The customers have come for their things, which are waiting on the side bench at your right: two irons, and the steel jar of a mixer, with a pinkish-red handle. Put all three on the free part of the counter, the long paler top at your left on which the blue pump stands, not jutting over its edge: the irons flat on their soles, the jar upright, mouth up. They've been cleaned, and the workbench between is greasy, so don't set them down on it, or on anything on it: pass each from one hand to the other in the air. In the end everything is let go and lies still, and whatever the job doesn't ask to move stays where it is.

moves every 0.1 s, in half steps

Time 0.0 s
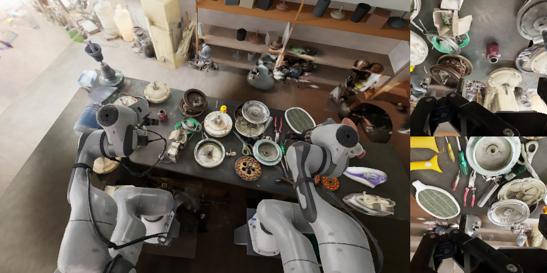C560 R618698366505588547400500510087e587655219 L436694383504586551400500508088e436657231

R528502506502506500460
R559504514502512498460
R573508517502512496460
R568508519500512496466
R567508515502512498475
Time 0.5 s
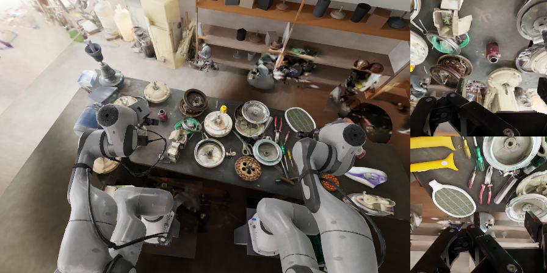C560 R632699369511587548402501520055e585649225 L436694383504586551400500508088e436657231

R567510515502512498484
R567514517502512498493
R567514517502512496500
R567516515502512496500
R563518516502512498500
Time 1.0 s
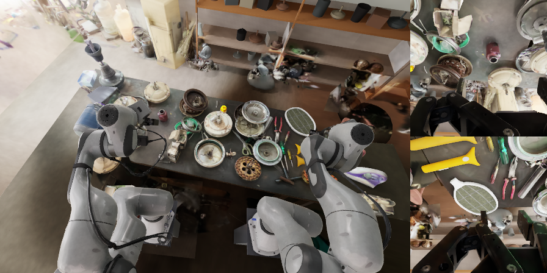C560 R649703372518586548405503531042e585642235 L436694383504586551400500508088e436657231

R565520515502512498500
R565520515502512496500
R565524515502512496500
R563524516502512498500
R563524516500512498500
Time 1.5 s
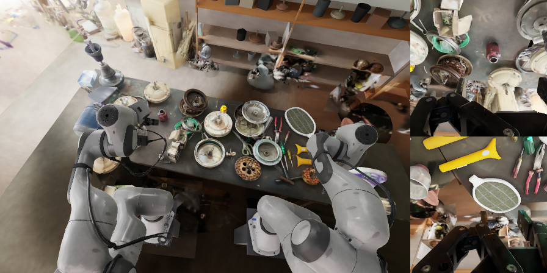C560 R666709376525585547409504542042e588634247 L436694383504586551400500508088e436657231

R561526518500512496500
R561528516502512496500
R561532514502510498500
R561532514500510498500
R561532516500510496500
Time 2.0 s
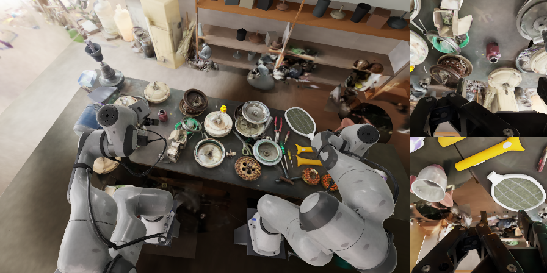C560 R680716379531584544413505550042e594630261 L436694383504586551400500508088e436657231

R559532516502512496500
R559536514502512496500
R559536514500510498500
R557536516500510498500
R555536516502510498500
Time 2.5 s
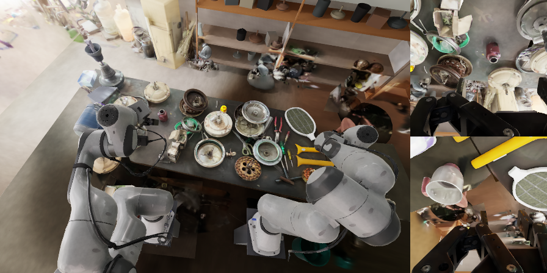C560 R696727382538583541420507559042e603628279 L436694383504586551400500508088e436657231

R553540516502510496500
R555540512502510496500
R555540514502510498500
R555540514500510498500
R553540516500510498500
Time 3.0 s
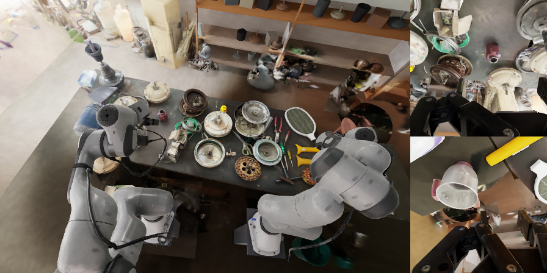C560 R710738385543582538426509567042e611630294 L436694383504586551400500508088e436657231

R547538515500510498500
R539532511502508498500
R533526508
R527522508500504498500
R521516507
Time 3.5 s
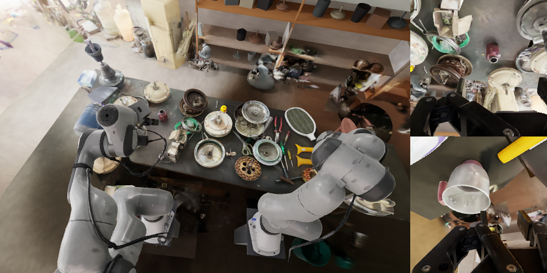C560 R719745387547581535430509571042e617635305 L436694383504586551400500508088e436657231

R515512509
R510508503500502498500
R512508503
R508510505502502500500
R512510503
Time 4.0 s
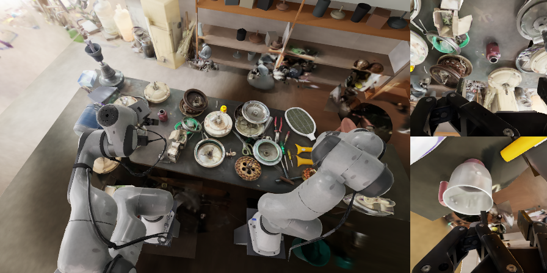C560 R721747388548581535431510572042e619636308 L436694383504586551400500508088e436657231

R514510503500502498500
R508508505
R503506508
R504502500
hold
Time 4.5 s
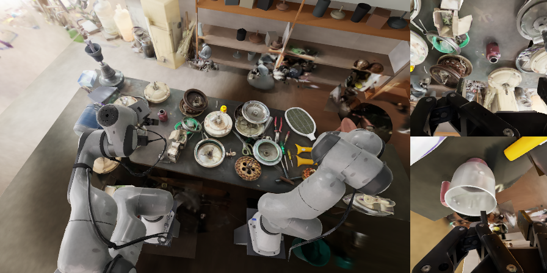C560 R723749388549580534432510573042e620638310 L436694383504586551400500508088e436657231

hold
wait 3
R515520517
R530540534500502500500
R541552543
R539550539
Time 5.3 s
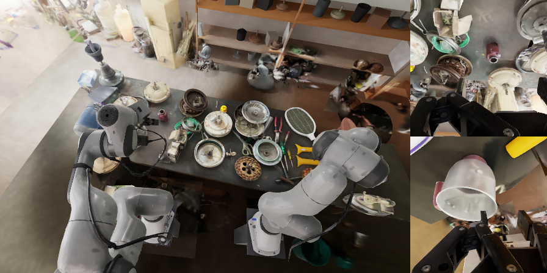C560 R729757394549581534432511573042e626644317 L436694383504586551400500508088e436657231

R536546532
R531538520502502500500
R525536520
R519534521
R523534520
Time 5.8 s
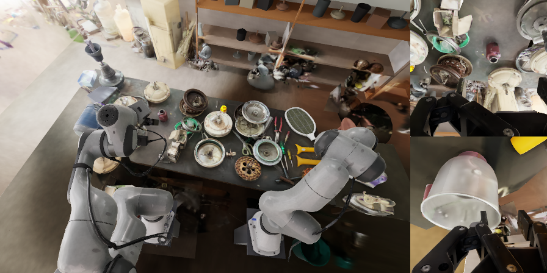C560 R736767400549580534433510574042e634652324 L436694383504586551400500508088e436657231

R525536518
R517524513
R511516509
R504506506
R502502504
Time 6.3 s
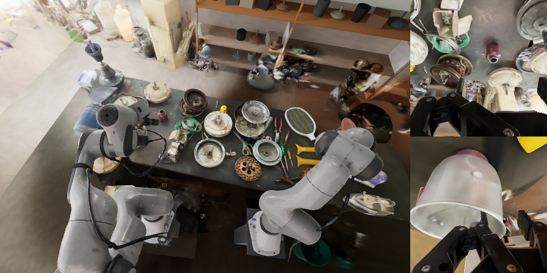C560 R739772402549580534433510574042e638658326 L436694383504586551400500508088e436657231

R500500502500500500460
R500500500500500500460
R500500500500500500460
R500500500500500500470
R500500500500500500478
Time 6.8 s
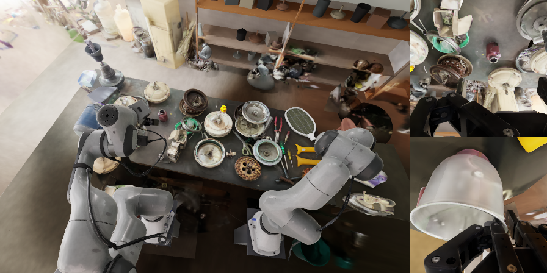C560 R739772402549580534433510574011e638657326 L436694383504586551400500508088e436657231

R500500500500500500487
R498500500500500500492
R498500500500500500492
R498500500500500500492
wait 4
R498482500
R498464498
R492424497
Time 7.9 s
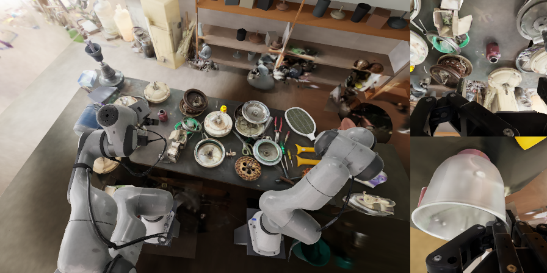C560 R738768402549580534433510574009e636655325 L436694383504586551400500508088e436657231

R487398493
R488432495
R498478496
R510510497
R510500501
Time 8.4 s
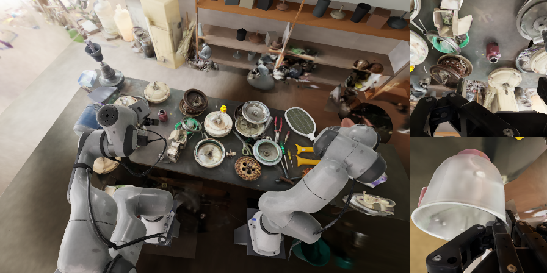C560 R736759401549581533433510574009e631649322 L436694383504586551400500508088e436657231

R506486504
R506490502
R504496500
hold
hold
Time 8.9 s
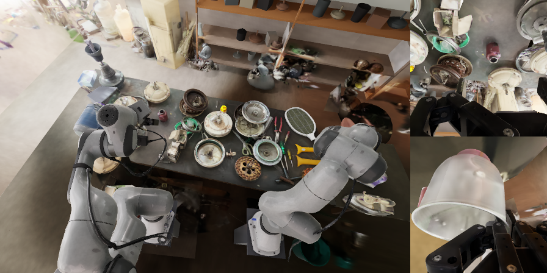C560 R737757401549580534433510574009e630648321 L436694383504586551400500508088e436657231

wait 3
R496470498
R492440497
R488432495
R479438491498498500492
R479444493500496498492
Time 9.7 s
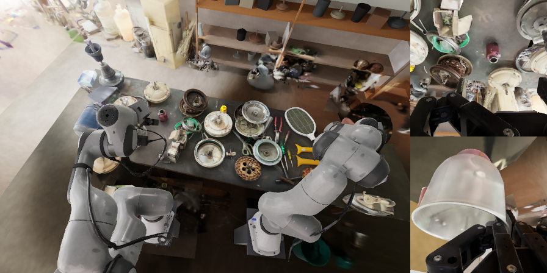C560 R735743401550580535432511573009e625643316 L436694383504586551400500508088e436657231

R481452493
R468454494498490502492
R456458495496482502492
R448452498498480502492
R443456494498476502492
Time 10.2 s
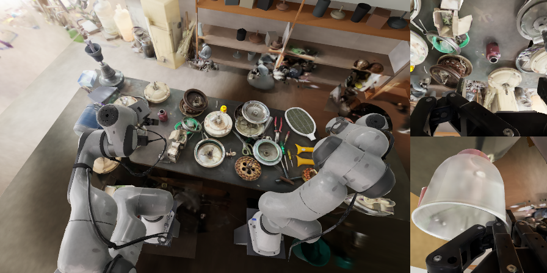C560 R726730401545580539424512563009e619636306 L436694383504586551400500508088e436657231

R438466496498472502492
R436472499498474504492
R436472499498472504492 L514500503498500498487
R436476499496470502492 L528500506498502498487
R430478499498468502492 L553498512494502496465
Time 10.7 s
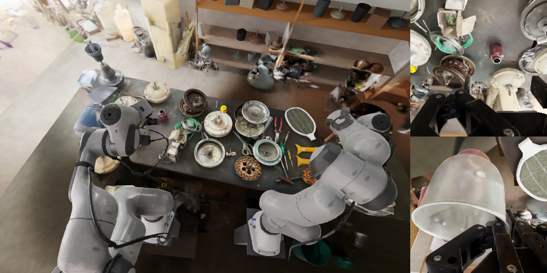C560 R710723401532582547410512541009e611631296 L440694384505587550400501509074e435655232

R428478497498470502492 L565498517494502494475
R428478497498468502492 L572498519492504495468
R430480499498468502492 L569498517494502496478
R430480501498470502492 L567496517494502496488
R430480499498468502492 L569496517494502494500
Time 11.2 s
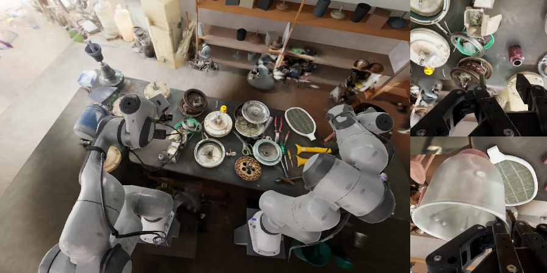C560 R692718401517584552402512513009e603628288 L458694388510589544401505511042e433647240

R428482497498468502492 L570498519492504495500
R428482497498468502492 L570498519492504495500
R428484499498468500492 L569496517494502494500
R428484499498468500492 L567496515494502494500
R428484499498468500492 L569496515494502496500
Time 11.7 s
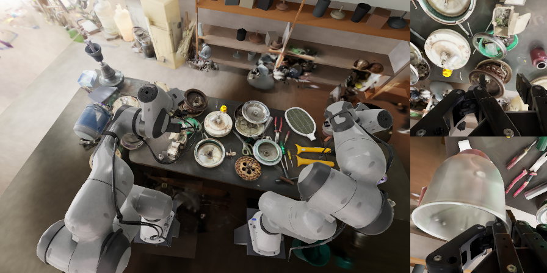C560 R674714400502585552402512483009e598627281 L476694392515591538401511513042e434640251

R430484499498468500492 L572498519492502497500
R428486499498468500492 L570498519492502495500
R428488497496468500492 L569498517492504495500
R428488497496468500492 L567498515494504496500
R428486499498468500492 L569496515492502497500
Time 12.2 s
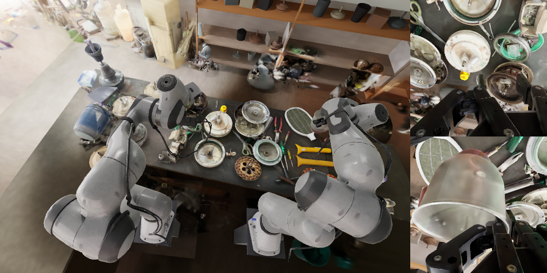C560 R655711400488587547411512455009e594627276 L494694396519593532402515515042e437633264

R428488499498468500492 L569496517492502495500
R428488497498468498492 L569496517492502495500
R430490497498468498492 L569498517492502497500
R428490499498468498492 L569498515492504497500
R428492499498468500492 L569496517492504495500
